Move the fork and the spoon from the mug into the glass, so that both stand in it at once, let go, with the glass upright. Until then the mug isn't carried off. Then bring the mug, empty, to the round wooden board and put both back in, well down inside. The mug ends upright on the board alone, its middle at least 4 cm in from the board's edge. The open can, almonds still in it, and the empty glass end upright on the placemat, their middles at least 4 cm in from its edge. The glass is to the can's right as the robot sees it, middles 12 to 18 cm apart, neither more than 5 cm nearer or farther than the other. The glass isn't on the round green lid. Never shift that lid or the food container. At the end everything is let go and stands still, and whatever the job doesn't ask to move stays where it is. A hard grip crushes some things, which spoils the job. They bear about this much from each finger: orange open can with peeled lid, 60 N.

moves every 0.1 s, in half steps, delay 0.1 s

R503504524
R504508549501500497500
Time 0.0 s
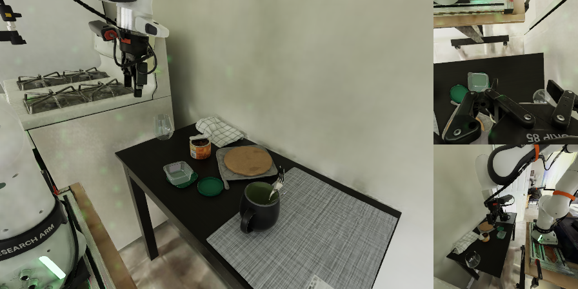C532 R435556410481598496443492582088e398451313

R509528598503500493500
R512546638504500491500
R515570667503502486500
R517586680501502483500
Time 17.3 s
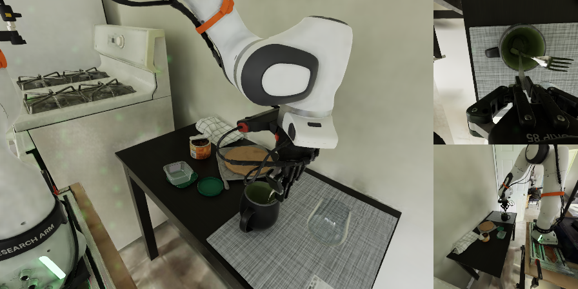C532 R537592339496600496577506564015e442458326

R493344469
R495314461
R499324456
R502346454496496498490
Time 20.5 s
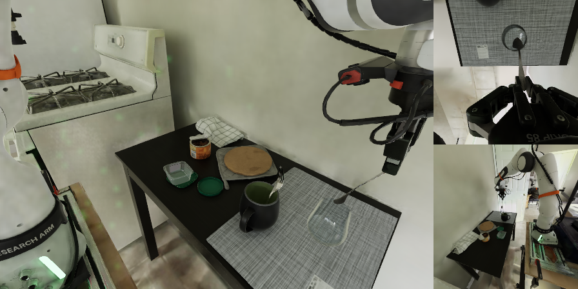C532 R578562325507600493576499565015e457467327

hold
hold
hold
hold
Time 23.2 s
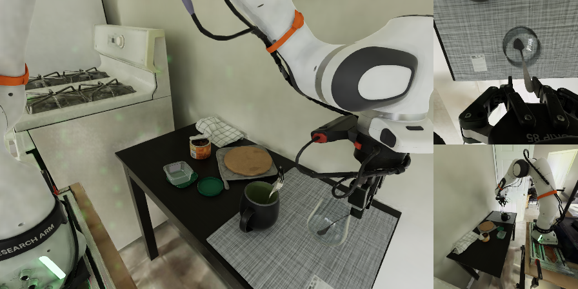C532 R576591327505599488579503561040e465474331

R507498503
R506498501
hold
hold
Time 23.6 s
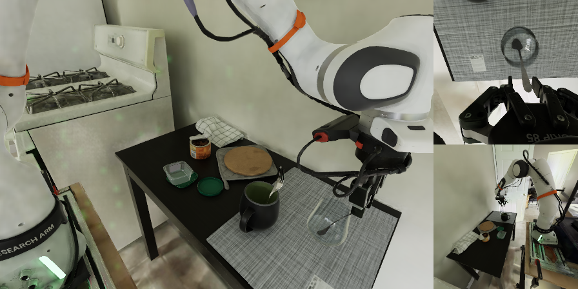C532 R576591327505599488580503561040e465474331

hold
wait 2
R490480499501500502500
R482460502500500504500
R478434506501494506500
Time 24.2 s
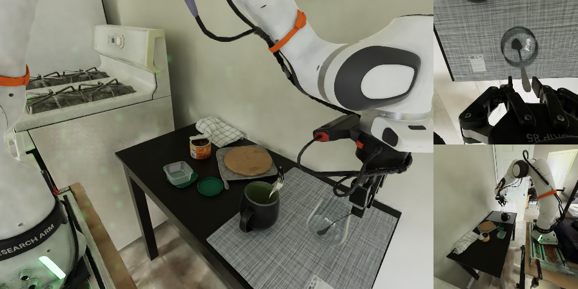C532 R576590327504599488580504560040e465474331

R474412511500490504500
R458408528498472504500
R443414542497456502500
R423436554493434504500
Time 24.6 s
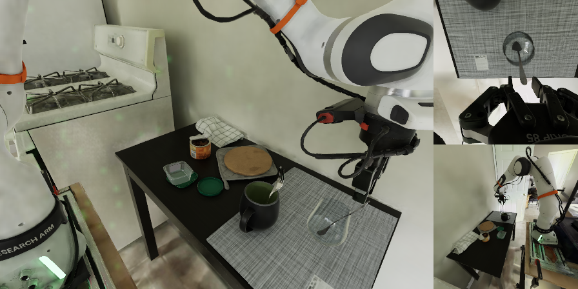C532 R575580330502599489576505565040e462471330

R406456560491418508500
R396474557489406509506
R396482552489398509506
R394488549489396509500
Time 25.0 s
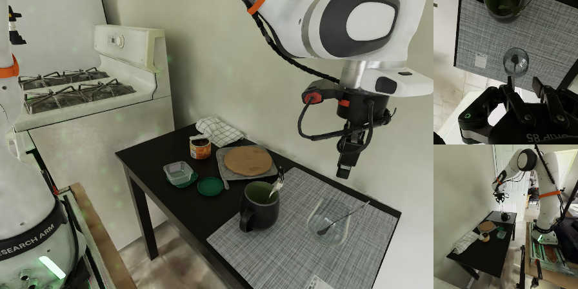C532 R566574340503599488546509588044e454465330

R396490548489394509500
R391498553491400508500
R388502559491406505500
R398510548494426501500
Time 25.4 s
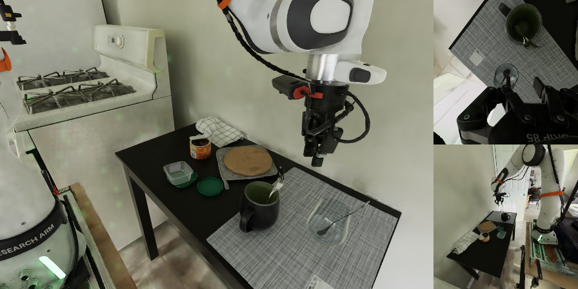C532 R551574351502599485493515599046e446460330

R411516538494444499500
R438512514496464498500
R462506500497478495500
R482498490499486494500
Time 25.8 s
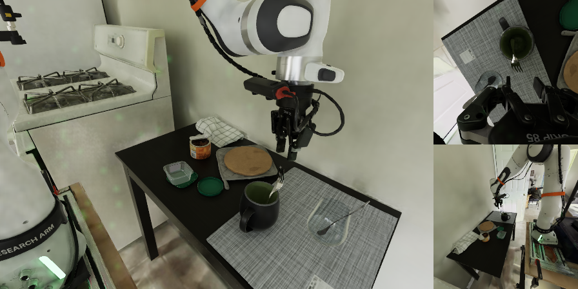C532 R541576357502599484473516595046e440458330

R490494487499490494500
R494494490499490494500
R494494490499492494500
R492496491499494494500
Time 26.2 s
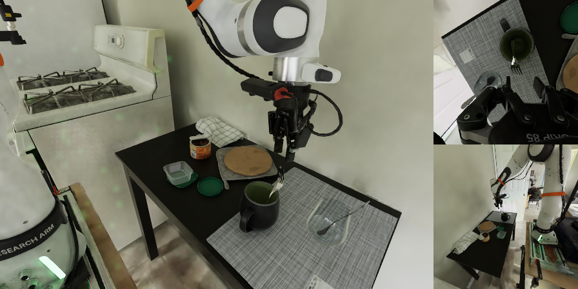C532 R541576356504599484471517594046e439457329

R493496493
R494498494
hold
hold
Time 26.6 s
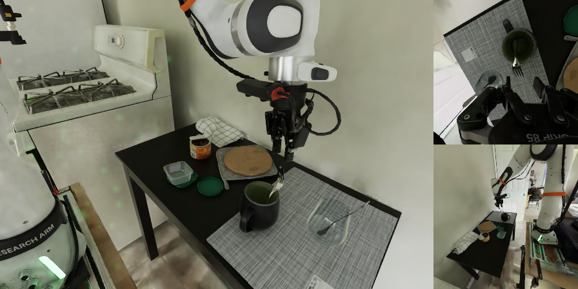C532 R539576355506598484470517594046e437456329

R504502500
R506502501
R506502501
R504502502
R504502502
R504502502
R504502502
R504502502
R511520503502500499500
R519540500502502496500
R520570495
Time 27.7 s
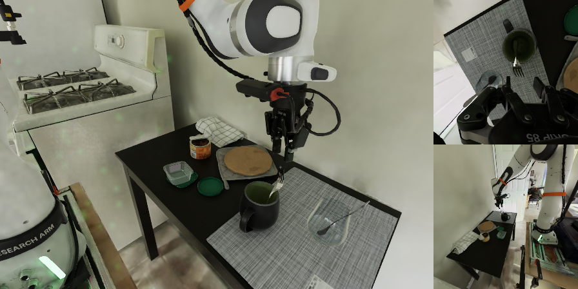C532 R540576355507598484470517594046e438457329

R516596488
R509594488
R504584488
R498560489
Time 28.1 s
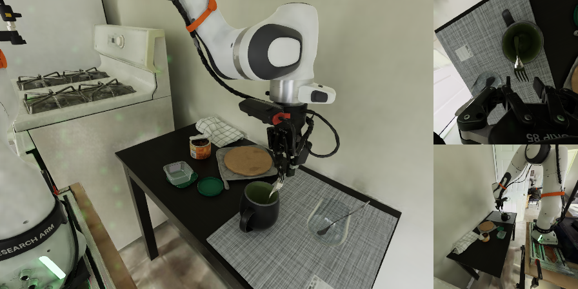C532 R542588354507599485470517594046e443459331

R493540488498504501500
R487520490499504503494
R485508491499504503494
R487502494499504503460
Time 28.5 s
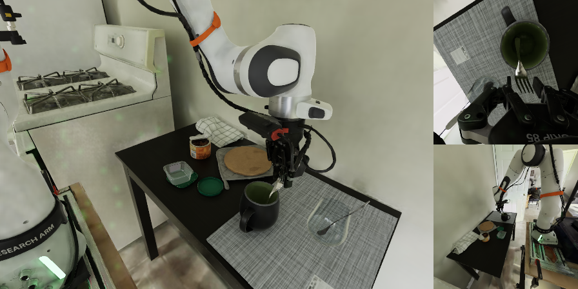C532 R542594353506598484469517594042e447462333

R489500493500504500460
R490500495500504500464
R490500495500504500474
R490498495500504500476
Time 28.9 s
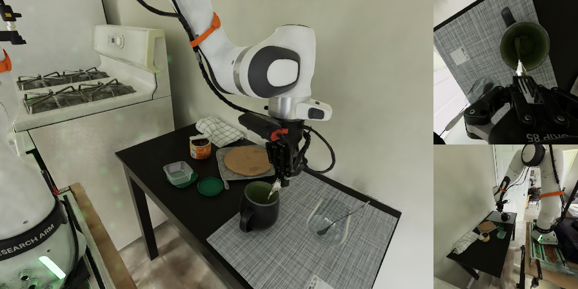C532 R542595353506598484469517594024e447462333

R490498495500504500476
R490498495500504500476
R490498495
R491498496
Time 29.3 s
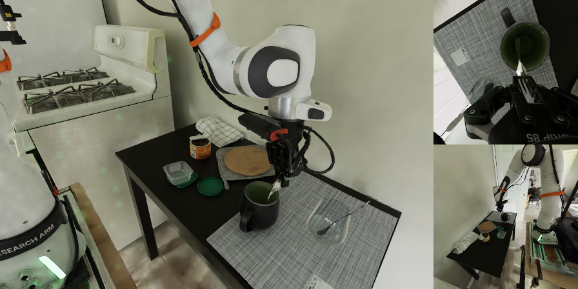C532 R542595353506598484471518594024e447461332

R492498498
R494498499
R490480504500500504490
R485462507499500506490
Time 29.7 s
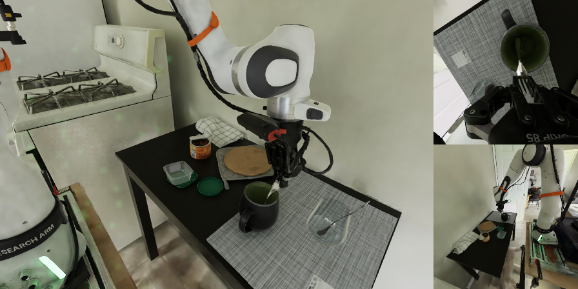C532 R541594352506598484471517594024e446461332

R486416516499500506490
R489376528499498506490
R496346535
R503332543
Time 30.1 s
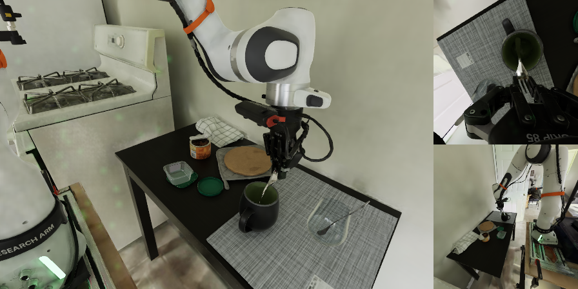C532 R538585353504598482471518594024e441458330

R510358539
R518390533503498505490
R559430520506494506490
R601458511510488508490
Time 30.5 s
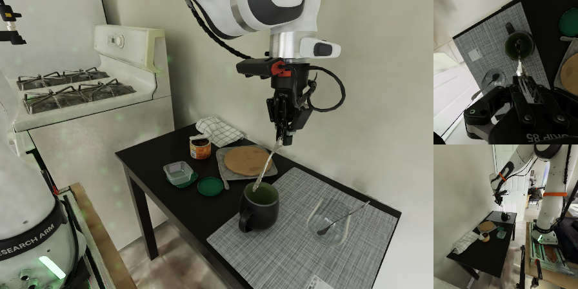C532 R539564356506598481471519594024e434455327

R650482495514478515490
R685500480517470520490
R702522474516468523490
R708536476515468521490
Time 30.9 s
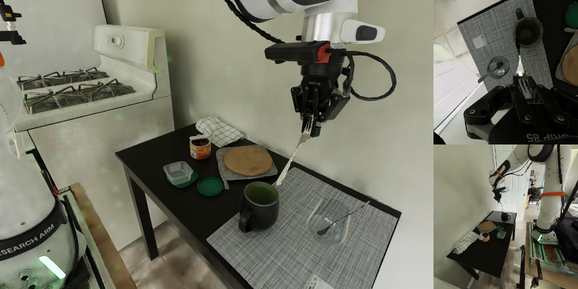C532 R558558350503599488461513591024e446461329

R674546489512472519490
R641550505509478515490
R594538520509484511490
R559522532507488507490
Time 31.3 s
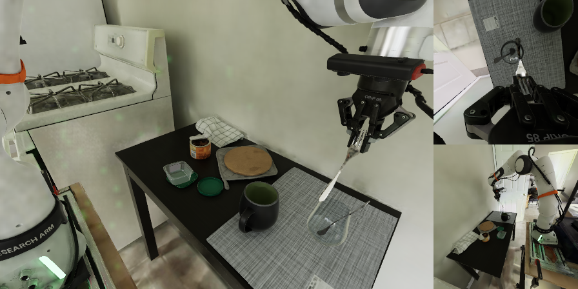C532 R577564344498599490454508588024e462472330

R535506535508490505490
R521498534508490505490
R513496532508492505490
R512500530508492505490
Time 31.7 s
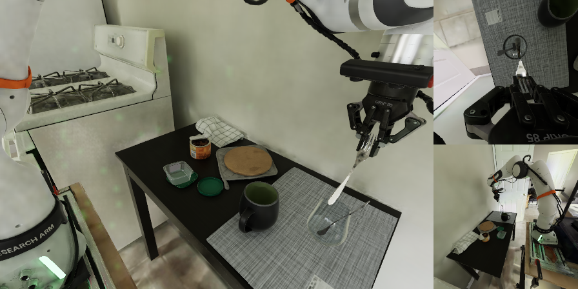C532 R581565345496599491452506587024e468477331

R513502525506494501490
R515502517
R511498510
R507494503
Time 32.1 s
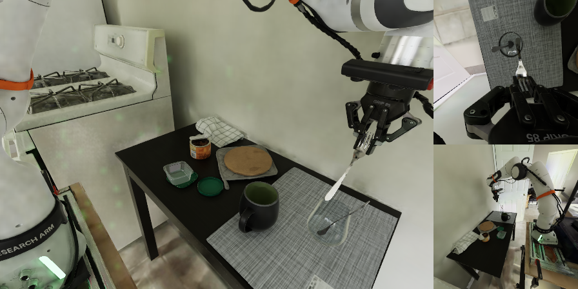C532 R582566348495600493450503586024e470479332

R503492498
R500494496
R497496495
R497500495
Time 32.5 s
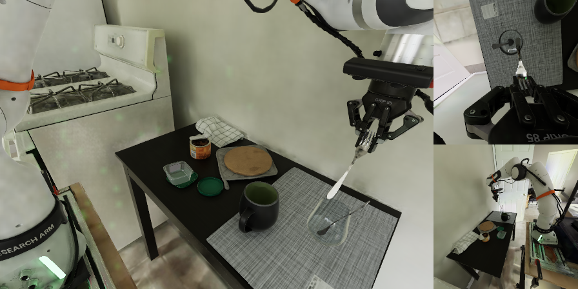C532 R583565349496600493449503586024e470480332

R496500498
R494500499
R496500500
R496500500
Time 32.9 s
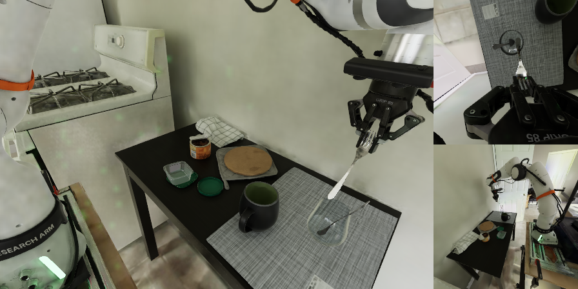C532 R583565348496600493450504586024e470480332

R494500499
R494500499
R494500499
R494500499
R496500500
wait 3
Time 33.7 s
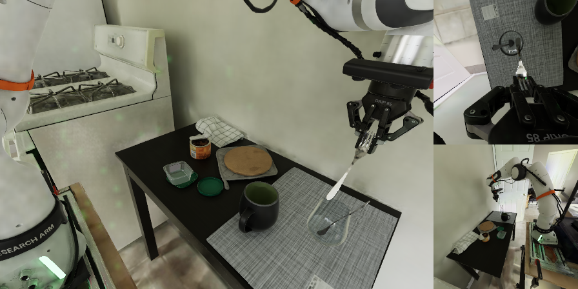C532 R583566348495600493450504586024e470480332

hold
hold
hold
hold
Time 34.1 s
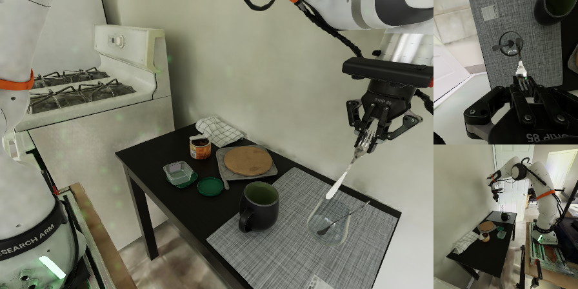C532 R582565348495600493449504586024e470479332

hold
R516496495506500501490
R528490488509500504490
R536506485513500502490
R543524483512498500490
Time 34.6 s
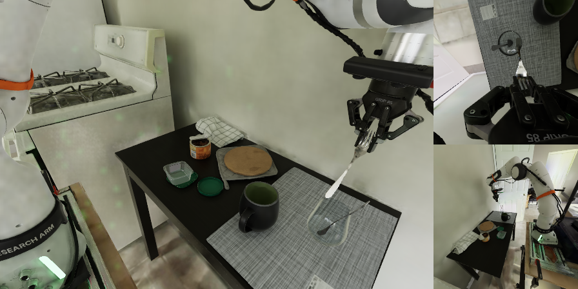C532 R583565348495600496450501587024e470479332

R533570485509498499490
R523608488
R513630490
R499638491
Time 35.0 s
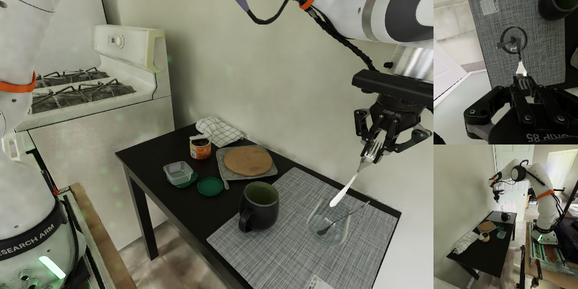C532 R585575345496600499450499587024e473482330

R495614491
R496586493
R495556496
R493536497503498501490
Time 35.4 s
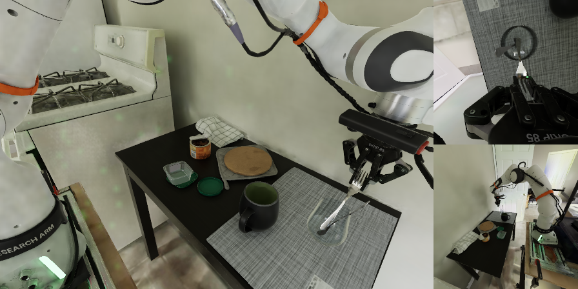C532 R584590343495600499450499587024e475485331

R493522500501498502522
R494512501502498503522
R497506502502498503522
R499504503503498501514
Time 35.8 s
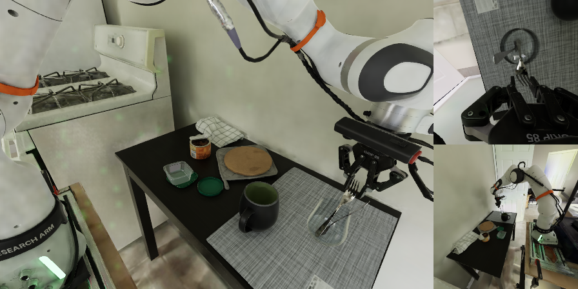C532 R582592342494600498450498587037e475485331

R500504504
R500502504
R502502503
R502502503
R502502503
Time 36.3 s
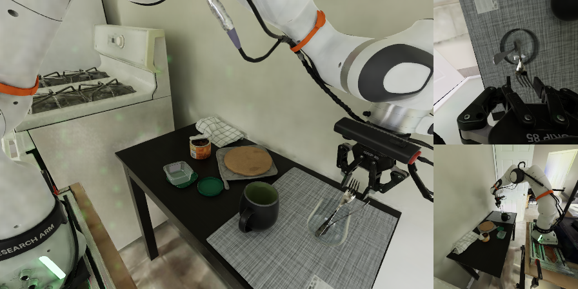C532 R582593342494600499450498587046e475485331

hold
hold
hold
hold
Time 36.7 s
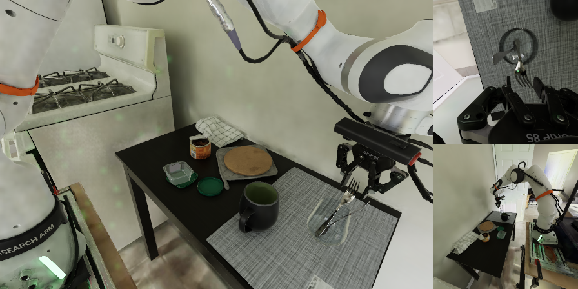C532 R582593343494600500450497586046e475485330

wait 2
R497478499499500503500
R491456496499500506500
R491424496499500506500
R491398496497500507500
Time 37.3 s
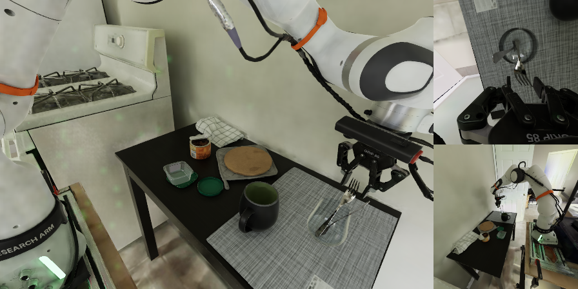C532 R582591343494600500449497586046e474484330

R475400501499500506500
R460414503499500503500
R418444512503500501500
R377468521506502501500
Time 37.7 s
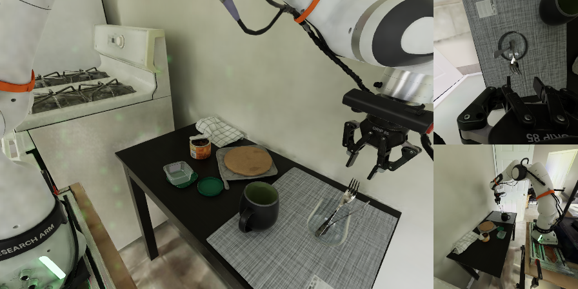C532 R581577344494600501449496586046e470479329

R336492528508502502489
R311506532513502502489
R297518533515504502492
R291526530517504501500
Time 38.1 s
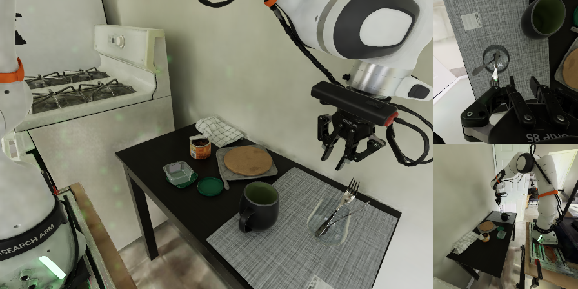C532 R560576349492599507449490585034e456467327

R299536527516502499500
R309542526513502499500
R341542520509502499500
R371538516
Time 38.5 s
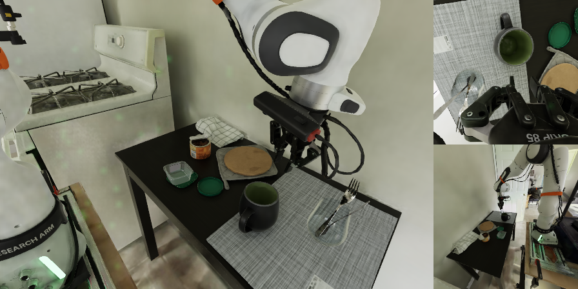C532 R537582354491599513450484585034e443458325

R420520507
R457506503
R484496501
R496492500
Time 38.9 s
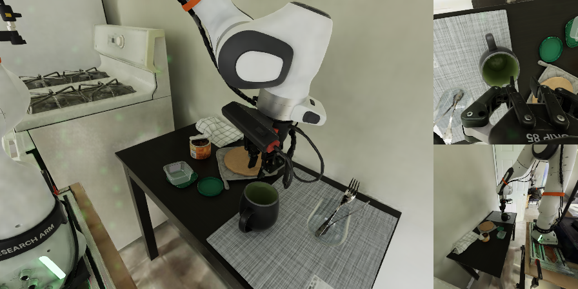C532 R524587355491599514449483585034e435455324

R498492501
R498494501
R498496501
hold
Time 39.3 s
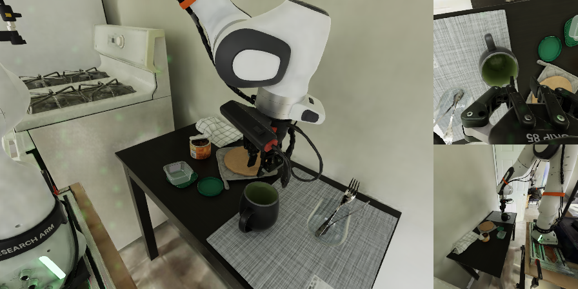C532 R524586356492599515450483585034e434455324

hold
hold
hold
hold
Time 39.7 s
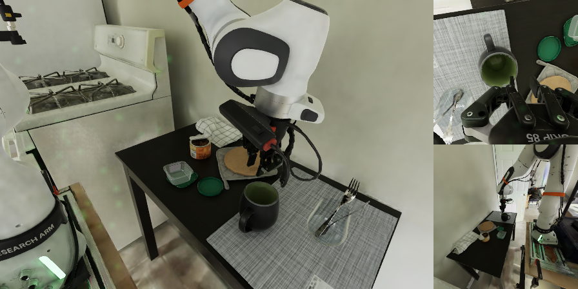C532 R524586356492599515450483585034e434455324

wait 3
R505520504
R508538509502500496500
R506570513
R502596515
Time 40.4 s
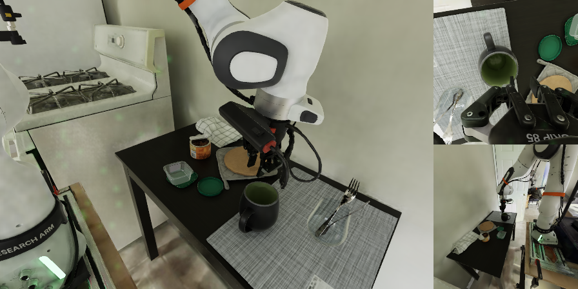C532 R524587356494598516450483585034e435455325

R499598514
R501588516
R498566513
R496548512499500503500
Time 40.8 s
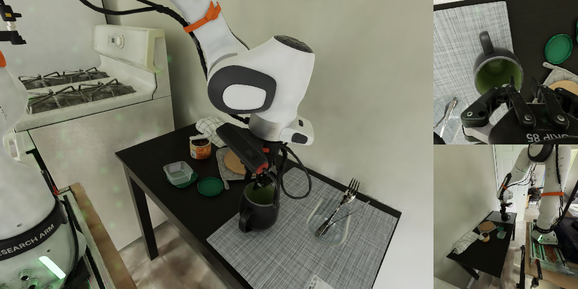C532 R523601357494599516450483585034e442458327

R494528509498500504495
R493516507499500506495
R494508506499500503467
R496506505499500503471
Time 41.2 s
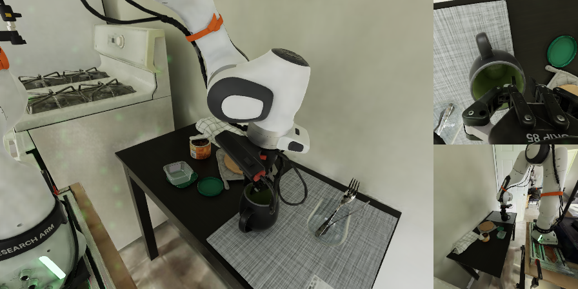C532 R522603357493599515450483585027e444459328

R496506505499500503474
R497506507499500503485
R499506506499500503491
R499506506499500503491
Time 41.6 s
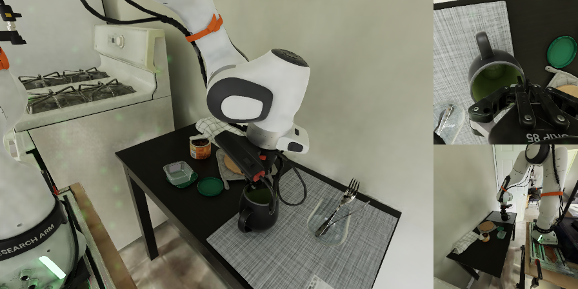C532 R522604357493599515450483585009e444459328

R499506506499500503491
R499504506
R500504504
R499504503
R499504503
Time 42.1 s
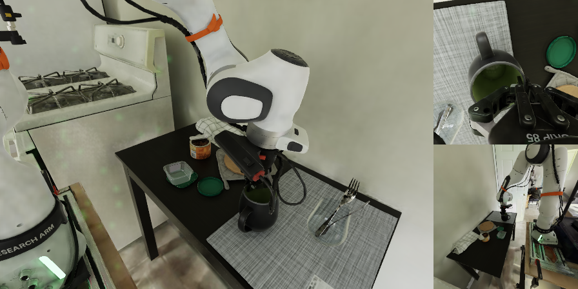C532 R522604358493599516450483585009e444459328

R494490499499500506491
R489474497497500507491
R491456515497500507491
R499436533
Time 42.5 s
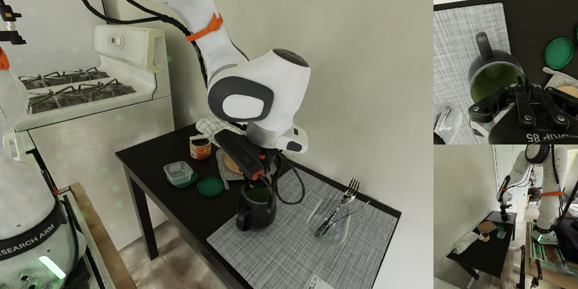C532 R521604358490598515450482585009e444459328

R512422577499500498491
R522410616500500493491
R524414647500500493491
R523422664500500493491
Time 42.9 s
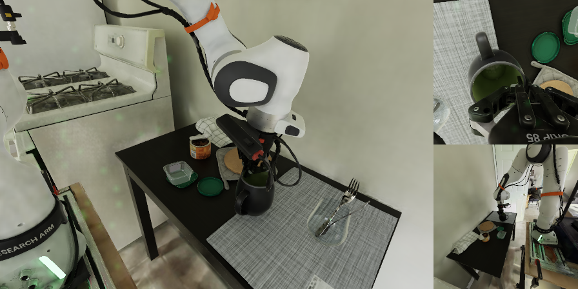C532 R521597373489598515450482585009e443459331

R523436667
R526450665
R532468663
R536478666
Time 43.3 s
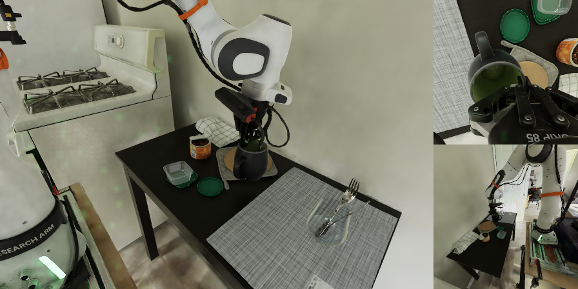C532 R521590396490598515450482584009e443461336

R539492659501502497491
R541502655
R536516616
R532526579
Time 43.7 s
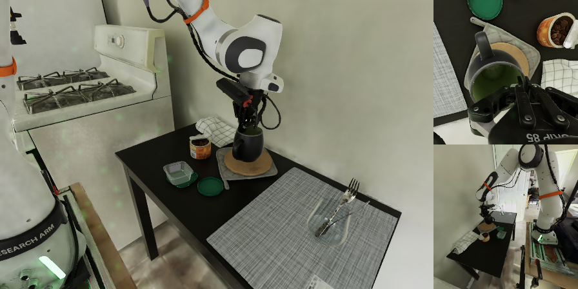C532 R523591420490598516450481585009e450467345

R529516539
R527502517
R526484505
R523474503499500494491
